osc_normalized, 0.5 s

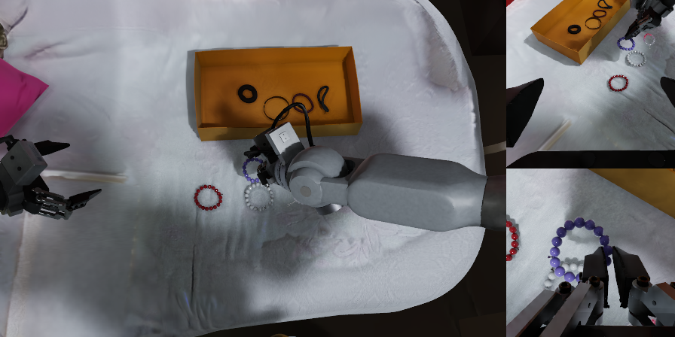R 507 11 65, 40 24 -88, 51 -86 0, 10. L 422 314 317, 45 -65 -61, -82 -57 -1, 98. Camera 125 54 1104, 34 -2 -94, -5 -100 0

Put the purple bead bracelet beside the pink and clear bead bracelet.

[-0.073, -0.374, -0.031, 0.001, 0.000, 0.001, 1.00, 0.000, 0.000, 0.000, 0.000, 0.000, 0.000, -1.00]
